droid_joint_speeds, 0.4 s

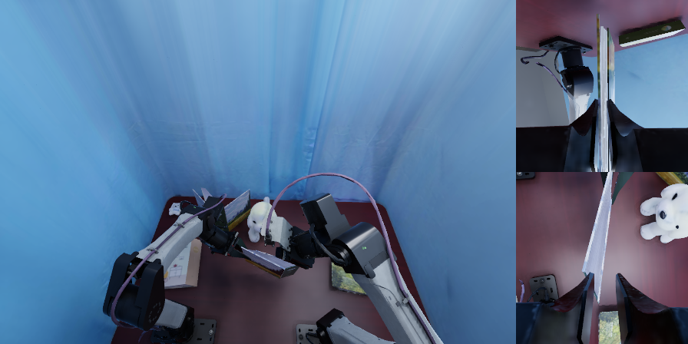R joints 33 60 86 -80 -25 -45, 143 -79 296, 21 64 -74, 98 -13 16, 23. L joints -14 83 58 -63 43 -78, 192 36 154, -14 -67 -73, 91 -38 17, 8. Camera -115 -22 881, 69 4 -72, 5 -100 -1

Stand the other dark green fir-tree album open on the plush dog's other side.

[0.10, 0.14, 0.03, -0.02, 0.18, 0.09, 0.74, -0.09, 0.02, 0.07, -0.04, -0.11, -0.11, 1.00]
